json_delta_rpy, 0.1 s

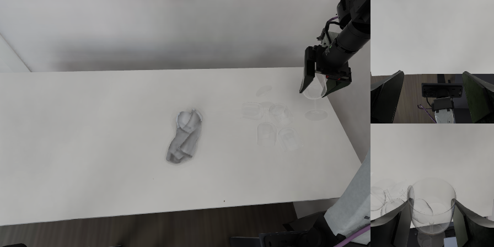R 396 -414 104, 7 -4 -100, -31 -95 1, 57. L 273 357 299, 45 0 -89, 0 -100 0, 87. Camera 51 0 563, 48 -7 -88, -7 -100 4

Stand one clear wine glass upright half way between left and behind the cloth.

{"right": {"grip": 0.18}}
